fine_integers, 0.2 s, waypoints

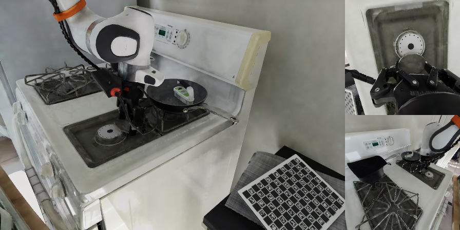R 420 10 -9, -18 6 -98, 31 95 0, 84. Camera 62 -462 403, 66 53 -53, 64 -77 4
41966,997,-870,-4701,-29164,-395,8392

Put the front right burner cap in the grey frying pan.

42003,934,1914,-4501,-29454,-370,6505
